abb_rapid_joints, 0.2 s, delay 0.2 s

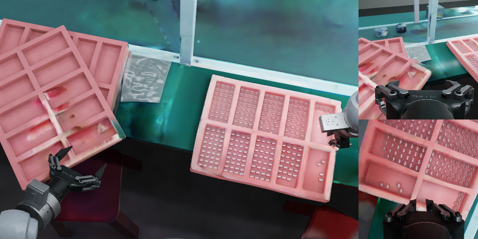R joints 25 44 -89 84 9 -16 -60, 511 -303 69, 6 -3 -100, 95 31 5, 20. L joints 130 -71 -75 -137 -29 31 30, 300 341 176, 78 -21 -59, -26 -96 -1, 102. Camera 102 57 1249, 30 6 -95, 21 -98 0
T_ROB_R: MoveAbsJ [24.9,43.7,-88.5,84.1,8.8,-16.5,-59.9], vmax, fine, tool0;
T_ROB_R: g_MoveTo 20.1;
T_ROB_L: MoveAbsJ [129.5,-70.8,-75.1,-137.0,-28.9,31.4,29.8], vmax, fine, tool0;
T_ROB_L: g_MoveTo 101.8;

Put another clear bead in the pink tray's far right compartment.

T_ROB_R: MoveAbsJ [23.3,38.2,-88.7,92.9,5.1,-13.6,-60.6], vmax, fine, tool0;
T_ROB_R: g_MoveTo 19.8;
